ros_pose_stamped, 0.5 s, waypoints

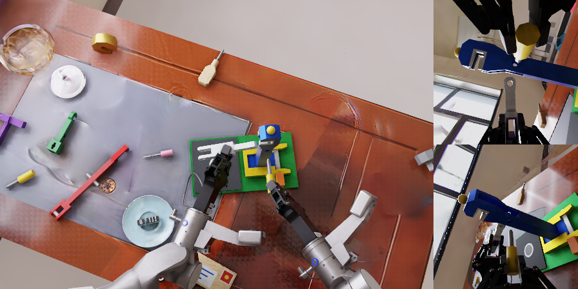R 394 -70 145, 60 76 -25, 21 -45 -87, 16. L 435 46 130, 99 -6 13, 11 -24 -96, 17. Camera 149 -37 1093, 29 11 -95, 35 -94 0
right_pose: {position: {x: 0.3936, y: -0.0698, z: 0.1447}, orientation: {x: -0.787, y: 0.080, z: -0.326, w: 0.518}}
right_gripper: {position: 0.0155}
left_pose: {position: {x: 0.4352, y: 0.0457, z: 0.1298}, orientation: {x: -0.506, y: 0.426, z: -0.604, w: 0.445}}
left_gripper: {position: 0.0169}

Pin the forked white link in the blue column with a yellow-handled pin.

right_pose: {position: {x: 0.3935, y: -0.0695, z: 0.1445}, orientation: {x: -0.787, y: 0.080, z: -0.327, w: 0.518}}
right_gripper: {position: 0.0008}
left_pose: {position: {x: 0.4392, y: 0.0370, z: 0.1290}, orientation: {x: -0.506, y: 0.427, z: -0.603, w: 0.444}}
left_gripper: {position: 0.0014}
